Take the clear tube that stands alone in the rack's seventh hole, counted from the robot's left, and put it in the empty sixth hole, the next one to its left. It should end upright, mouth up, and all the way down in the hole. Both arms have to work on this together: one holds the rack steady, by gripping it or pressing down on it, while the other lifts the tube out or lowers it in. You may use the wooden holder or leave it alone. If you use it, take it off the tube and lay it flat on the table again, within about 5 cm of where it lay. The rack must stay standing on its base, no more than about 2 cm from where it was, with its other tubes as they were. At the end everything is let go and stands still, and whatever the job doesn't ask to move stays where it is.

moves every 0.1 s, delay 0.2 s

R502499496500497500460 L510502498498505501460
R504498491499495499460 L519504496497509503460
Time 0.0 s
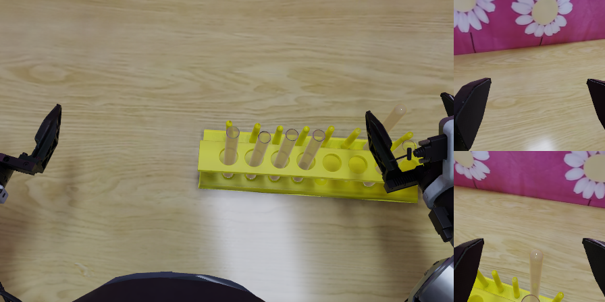C575 R544634303474531591597505526082e539645233 L440633303525527593597499474082e437647230

R506497486499492499470 L531507494495515504460
R507496483499491500490 L539508492494518505460
R507496482500490500500 L542509492494520505463
R508497482499490500500 L542509491494520505479
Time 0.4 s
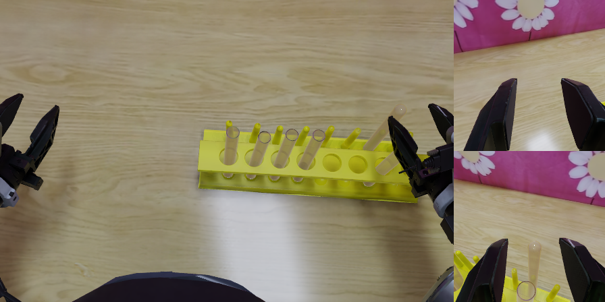C575 R545634301471533590595504530041e542645232 L445635302531530590594501467037e436647230

R508498482499489499500e520493482 L542510491494521505500e487491506
R508499482499489499500e520492480 L542511491493520505500e486490509
R506501482500489500500 L541513491493520505500
R506502483501489501500 L541513492493520504500
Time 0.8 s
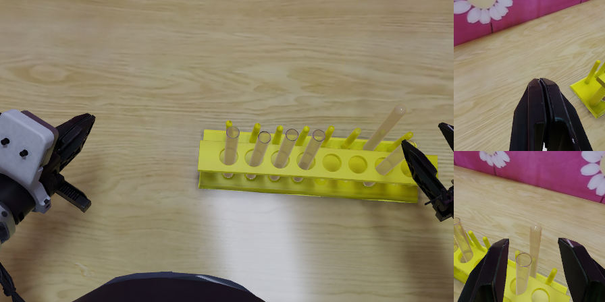C575 R548633294459535584590503543040e547643227 L460639298550541576582504443000e432645232

R506507485500490500500 L539516491493520505500
R506509488500490499500e510493481 L536515492493518504500
R504507492500493499500e511492483 L525512493495513503500
R501506496501494500500 L520510495496511503500e495493509
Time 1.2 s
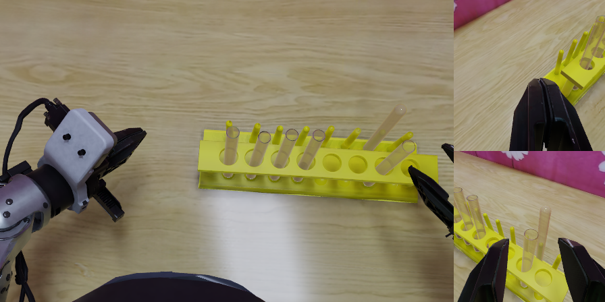C575 R549635289450536579585504553040e550642222 L472643295562548561569504427000e430642237

R499506499501495501500 L517509496497510503500e493492509
R500507499500495500500 L517507497497509502500
R501507498500496500500e509492490 L515506497498508501500
R501505498500497500500e511490488 L510504499499505501500
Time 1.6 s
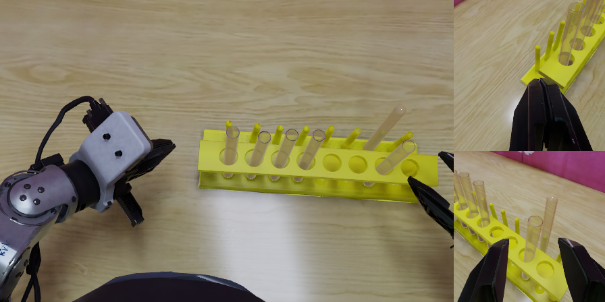C575 R549639287443537574580503560040e553640217 L480647292569555547556502417000e429640241

R500502499 L508503499499504501500
R499500501501498501500 L506502501500504501500
R501501500 L507502501500504501500
R502502500500498500500e508492496 L506502501500504501500
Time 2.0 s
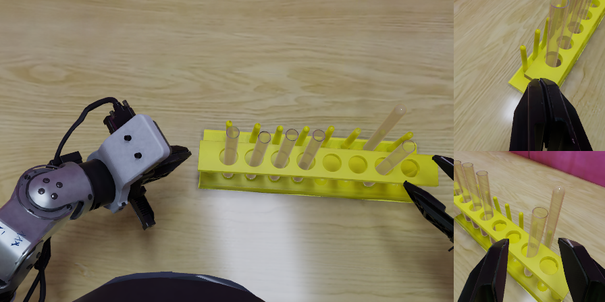C575 R548641286440537571577503563040e555638215 L484650291571557541550500413000e429639243

R502502500e509491495 L506501502500503501500e497494507
R502501500500498500500 L504500502e496494505
R501498501 L502498502
R503497500 L501497502
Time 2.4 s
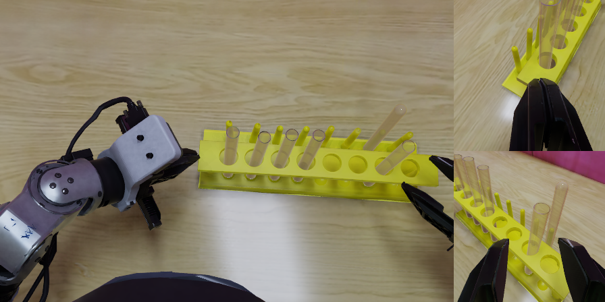C575 R548643287439538569576503565040e557636214 L487651291572559536546499411000e429638244

R503496500 L499496503
R503496500 L499496503
R503497500 L499496503
R503497500 L499497502
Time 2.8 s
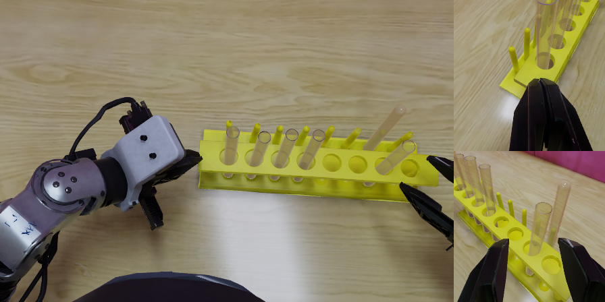C575 R548643287438538568575504566040e557636214 L487652290572559535545499411000e428637245

R503498500 L499497502
R502499500 L499498502
hold
hold
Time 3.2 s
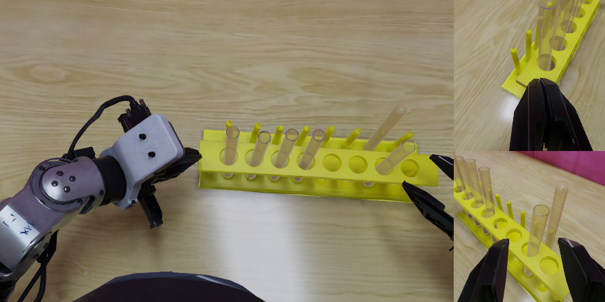C575 R548642287438538569575503566040e558636214 L487651291573559536545499411000e428637245

hold
R495507506 L506506502
R490513510 L511511504
R487516512 L514515505
R489514509 L510512504
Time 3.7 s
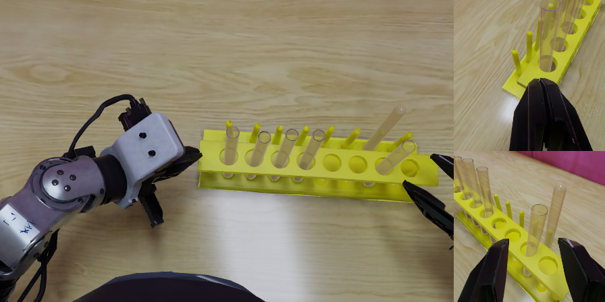C575 R549642287438537569576503565040e558636214 L487651291573558536545499411000e428637245

R490510509 L504511502
R491507509 L501509500
R491506508 L499509499
R492505507 L498509498
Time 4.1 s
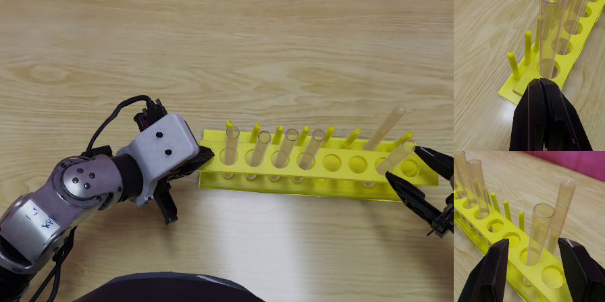C575 R545647291438537569576504565040e556638216 L491655292573558536545499411000e430639245

R492505507 L498509498
R492504507 L498509498
R492505506 L497510497
R493503504 L497510497
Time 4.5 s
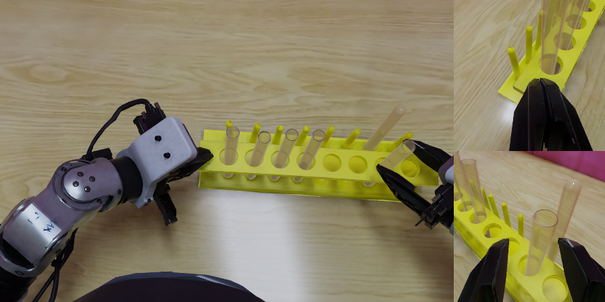C575 R543648293438538569576504565040e555638218 L490657292573557537545500411000e430639244

R495502503 L497510497498500503500
R497500502 L497510496497500503500
R497500502 L497510496497500503500
R497500502 L497510496497499503500
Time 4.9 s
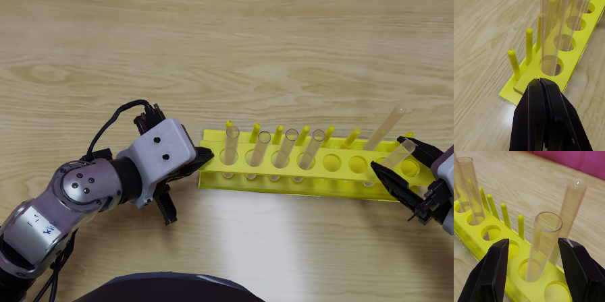C575 R542649294439538569576504565040e555639219 L490657293574555538545501410000e429639243

R497500502 L497510496497499503500
R498500501 L497508497497499502500
L497508497497500502500
L497508497497500502500
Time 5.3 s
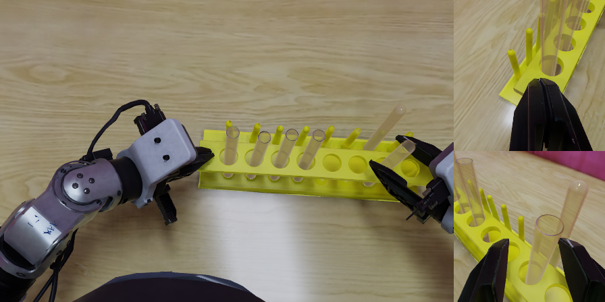C575 R542649295438538569575504566040e555639219 L491657293574555538544502410000e429639243

L497507496497500502500
L497507497497499502500
L497507497497499502500
L497507497497499502500
L497507497497499502500
L497507497497499502500
L497507497497499502500
R500500500500500500460 L497507497497499502500
R500500500501500500460 L497507497497499502500
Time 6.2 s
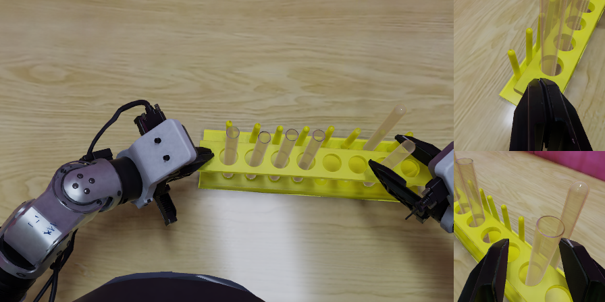C575 R541649295438538569575503566040e554639219 L491657293574555538544502410000e429639243

R500500500501500500474 L497507497497499502500
R500500500500500500486 L497507497497500501500
R501501500499500500486 L498507497497500501500
R501501500499500500486 L498507497497500501500
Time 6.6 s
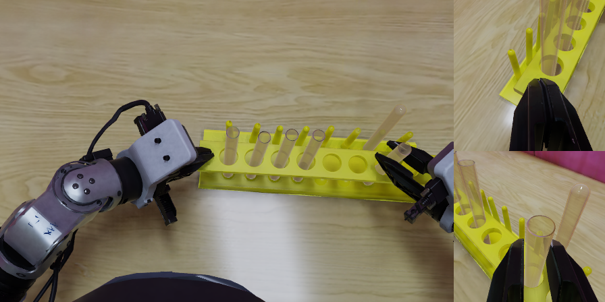C575 R541649295438537569575503566015e554639219 L490657293574556538544502410000e429639243

R500490500 L497507497497499502500
R500480500 L497507497497499502500
R500465500501500501490 L497507497497499502500
R499456501 L497507497497499502500
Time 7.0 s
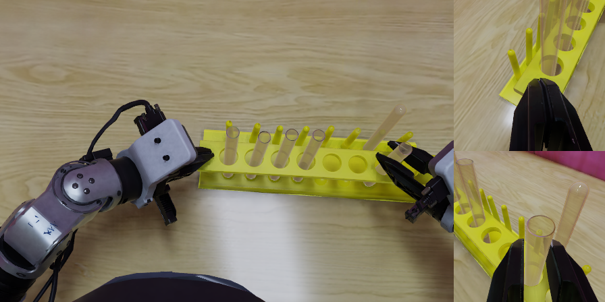C575 R541648295438538569575504566015e555639220 L491657293574555538544502410000e429639243

R499454501 L497508497497499502500
R498456500 L498507497497499502500
R499464499 L497507497497499502500
R499472499 L497507497497499502500
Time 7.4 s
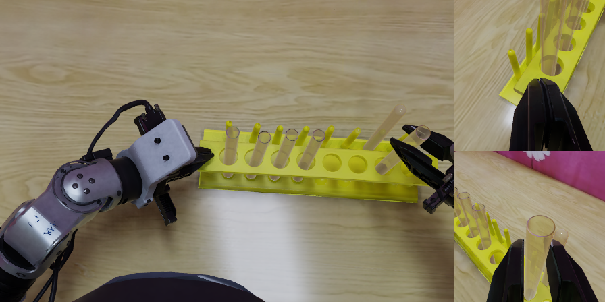C575 R542634296438537569575503566015e559635224 L490657293574555538544502410000e429639243

R495481499 L497507497497500501500
R490486500 L497507497497500501500
R487494500 L498507497497500501500
R487499500 L497507497497499502500
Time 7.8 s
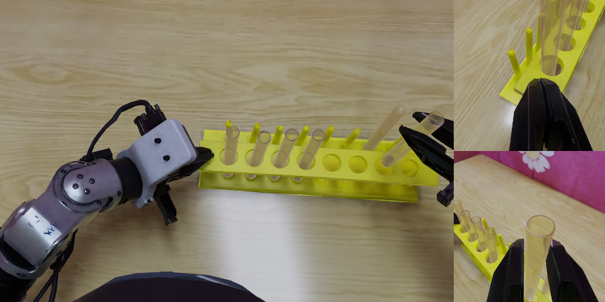C575 R541626296438537569575503566015e563632228 L491657293574556538544502410000e429639243

R487502499 L497507497497499502500
R488502499 L498507497497499502500
R492501500 L497507497497499502500
R494502500 L497507497497499502500
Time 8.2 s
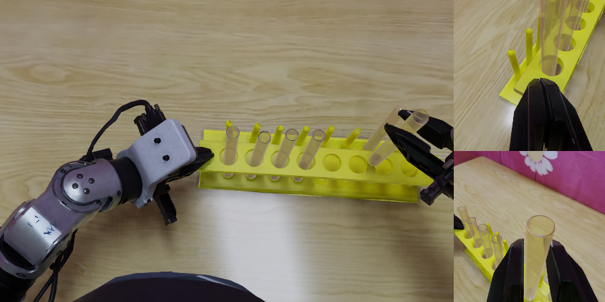C575 R537625296438537569576503565015e562632230 L491657293574555538544502410000e429639243

R494504500 L498507497497500502500
R493505500 L497507497497499502500
R495505500 L498507497497499502500
R497503500 L498507497497500501500
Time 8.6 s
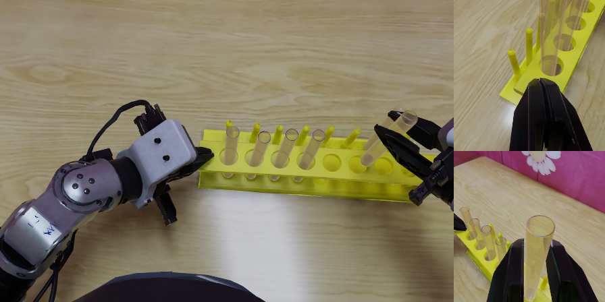C575 R534626296438537569575504566015e561633230 L491657293574555538544502410000e429639243

L497507497497499501500
L498507496497500501500
L497507497497499502500
L497507497497499502500
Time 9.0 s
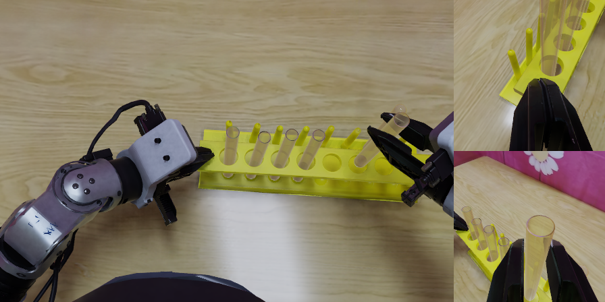C575 R533627296437537569575504566015e560634230 L491657293574555538544502410000e429639243

L497507497497499502500
L498507497497500502500
L497507497497500502500
L497507496497500502500
L497507497497499502500
L497507497497499502500
L497507497497499502500
L497507497497500502500
R501506500 L497507497497500501500
R501511500 L497507497497499501500
R502519500 L497507497497499502500
R501523500 L497507497497499502500
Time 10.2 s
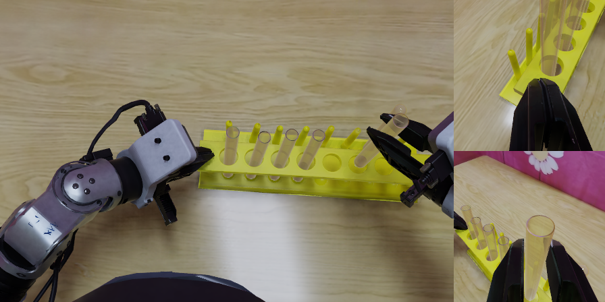C575 R533628296438537569575504566015e560635229 L491657293574555538544502410000e429639243

R500528499 L498507496497500502500
R499528499 L497507497496499502500
R500523500 L497507497496499502500
R500519500 L497507497497499502500
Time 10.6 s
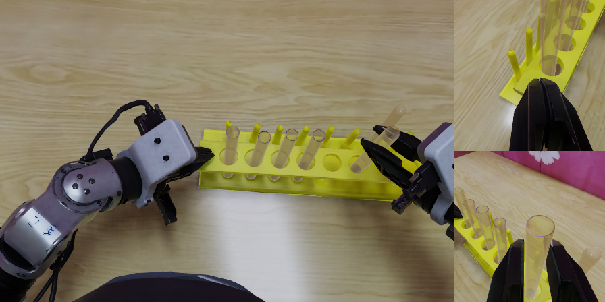C575 R534635295438537569575505566015e557637224 L491657293574555538544502410000e429639243

R500516500 L498507496497500501500
R499514500 L498507496497500501500
R499512500 L498507497497499501500
R500509500 L497507497497499502500
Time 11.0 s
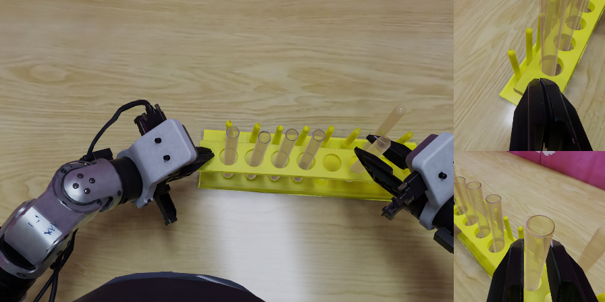C575 R534644295438537569575504566015e554639220 L491657293574556538544502410000e429639243

R500508499 L497507497497499502500
R500507499 L498507496497500501500
R499508499 L497507497497499501500
R499508500 L498507497497500501500
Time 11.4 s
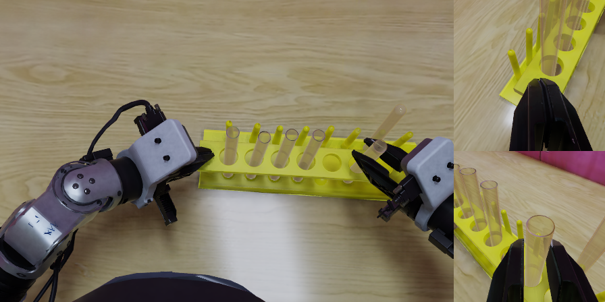C575 R534647295438537569575504566015e553640219 L491657293574555538544502410000e429639243

R499506500 L497507497497499502500
R499503500 L497507497497499502500
L497507497497499502500
L497507496496500502500
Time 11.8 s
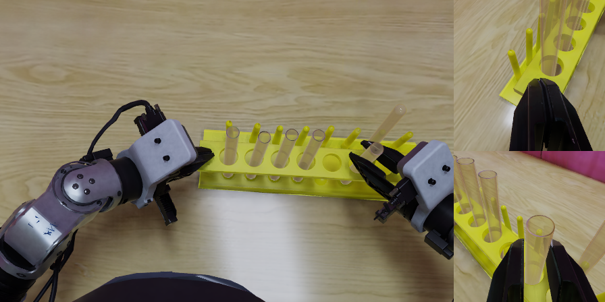C575 R533649295438536569575503566015e552640218 L491657293574555538544502410000e429639243

L497507497496500502500
L497507497496500502500
L498507497497499501500
L497507497497499501500
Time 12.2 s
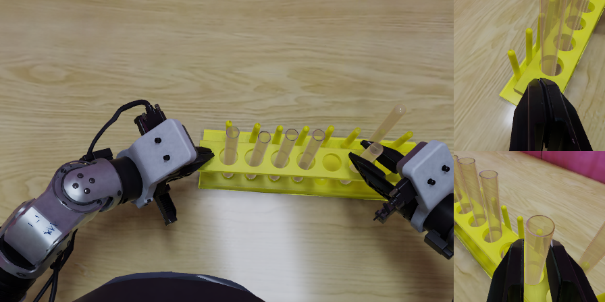C575 R533649295437536569575503566015e552640218 L491657293574556538544502410000e429639243

L498507497497499501500
L498507497497499501500
L498507496497499502500
L498507496497499501500
L497507496497499501500
L497507497497500501500
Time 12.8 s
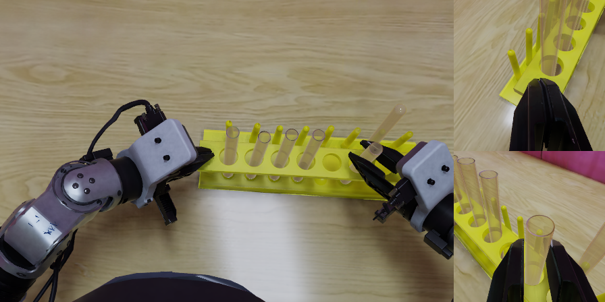C575 R533649295437536569575503566015e552640218 L491657293574556538544502410000e429639243

L498506497497500501500
L498507497497500502500
L497507497497499502500
R501501499500500500525 L497507497497499502500
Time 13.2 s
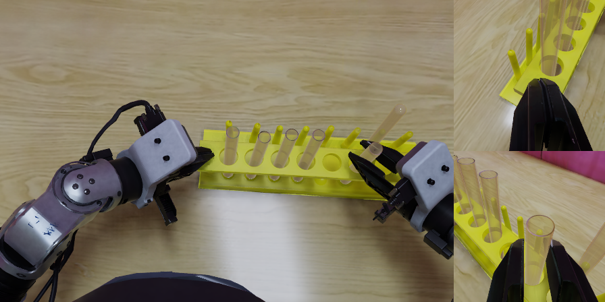C575 R533649295437536569575503566015e552640218 L491657293574555538544502410000e429639243

R501501499500500500525 L497507497497499502500
R500499499501500500520 L497507496496500502500
R498494501 L497507497496500502500
R498495501 L497507497496500502500
R499496501 L498507497497499501500
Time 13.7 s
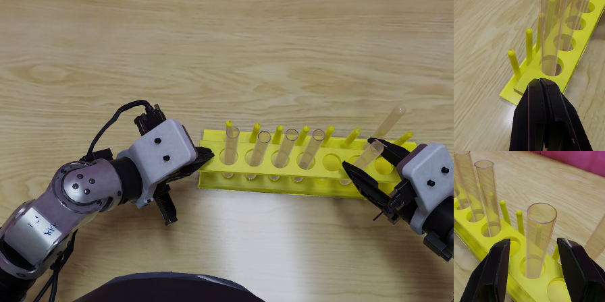C575 R534651294438537569576505565038e552640217 L491657293574555538544502410000e429639243

R500497501 L498507497497499501500
R507496493 L499498497497499501500
R515494486 L501489498497499501500
R521486478 L494478494497499501500
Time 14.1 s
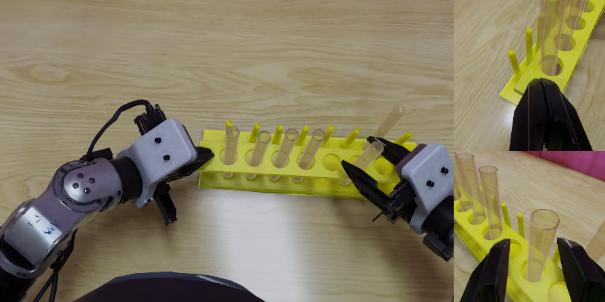C575 R534650294438537569575503566038e552640217 L491657293574556538544502410000e429639243

R524477475 L488466491
R521472478 L484460490502502497500
R518472482 L483462490503502497500
R510481490 L490474493503502497500
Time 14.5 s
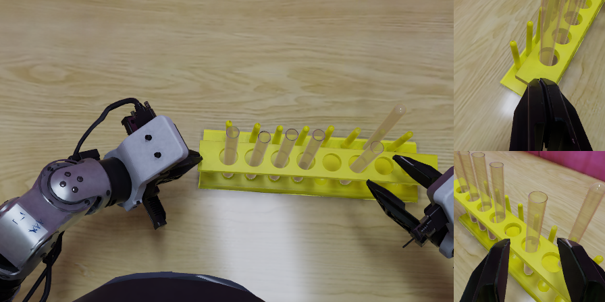C575 R541646287438537570575502566038e554638212 L486653290570561536546499411000e429637245

R505491495 L498483497503501497500
R502498498 L503490499503501497500
R501500498 L504492500503501498500
L505492501503502498500
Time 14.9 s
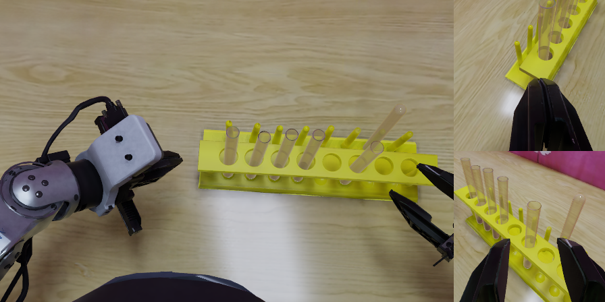C575 R544640284438536570575502566038e556636210 L482647288571561536546499411000e426635245

L504493501502502498500
L504494501502501498500
L502496501
L501497501e497497500
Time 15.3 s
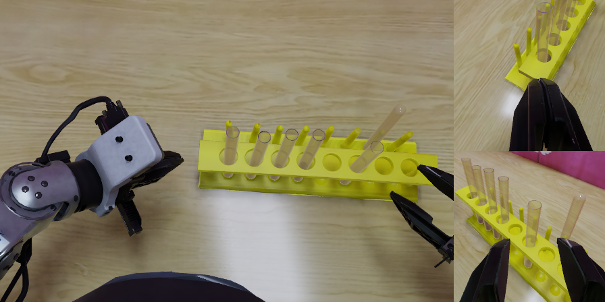C575 R544639283438536570575503566038e556635209 L482646288571560536545499411000e426635245

L501498501
hold
hold
hold
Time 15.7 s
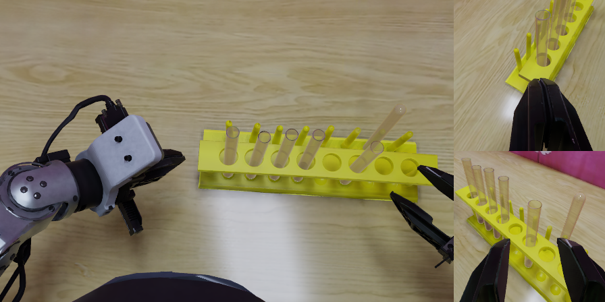C575 R544640283438536570575503566038e556635209 L483644288572559537545500411000e425634245

hold
hold
hold
hold
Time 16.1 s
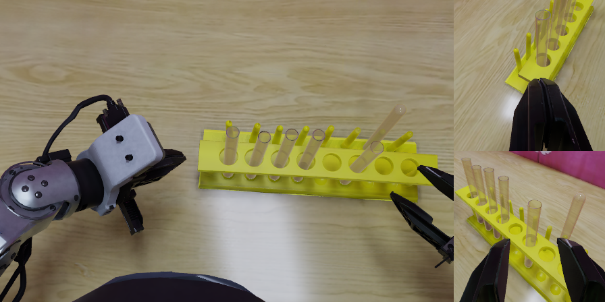C575 R544640283438536570575503566038e556635209 L483645288572559536545500411000e425634245

hold
hold
hold
hold
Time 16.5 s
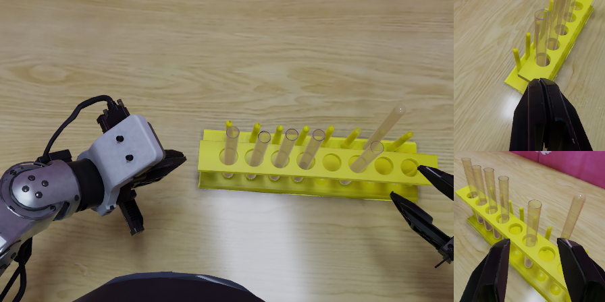C575 R544640283438536570575503566038e556635209 L483645288572559536545499411000e425634245

hold
hold
hold
hold
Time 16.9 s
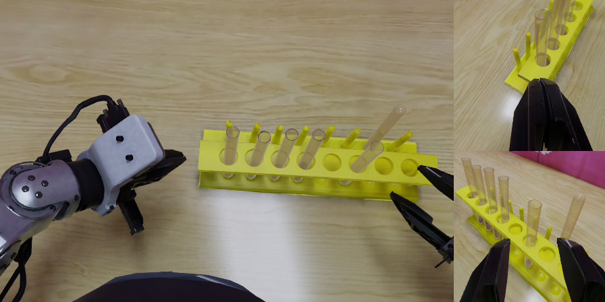C575 R544640283438536570575503566038e556635209 L483645288572559536545500411000e425634245

hold
hold
hold
hold
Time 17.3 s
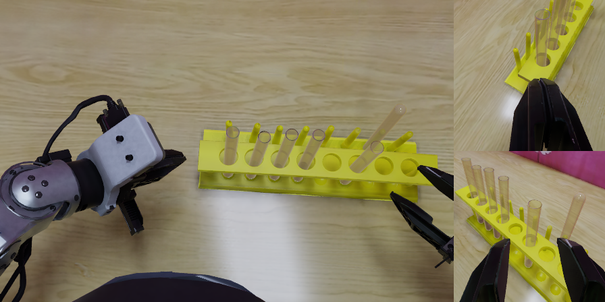C575 R544640283438536570575503566038e556635209 L483645288572559536545500411000e425634246

done
